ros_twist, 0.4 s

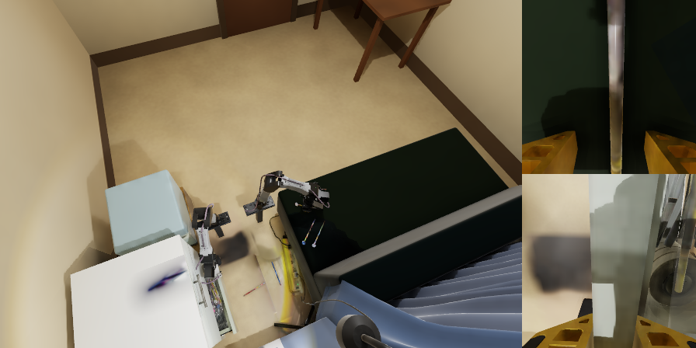R 257 -237 183, -1 3 -100, 1 -100 -3, 19. L 149 437 295, -1 0 -100, 83 -56 -1, 42. Camera 609 -64 1914, -43 17 -89, 36 93 0

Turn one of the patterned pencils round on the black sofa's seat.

right_twist: {linear: {x: 0.000, y: 0.000, z: 0.000}, angular: {x: 0.00, y: 0.00, z: 0.00}}
right_gripper: {position: 0.000}
left_twist: {linear: {x: 0.000, y: 0.000, z: 0.001}, angular: {x: 0.00, y: 0.00, z: 0.00}}
left_gripper: {position: 0.042}
